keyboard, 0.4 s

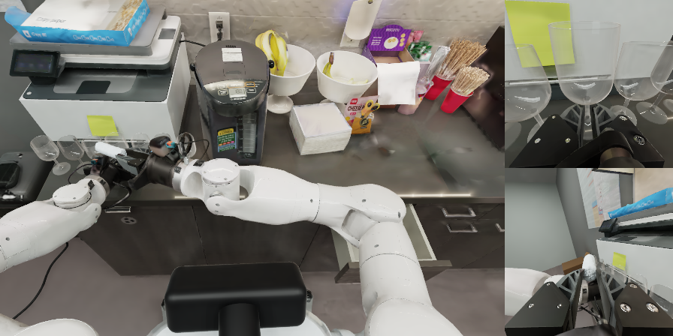R -283 507 427, -91 10 39, 41 20 89, 14. L -384 710 577, 9 36 93, 99 0 -10, 7. Camera 756, 3 79 62, 100 -4 0

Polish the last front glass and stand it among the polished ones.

R> x14 L> a1 f11 w4 x7
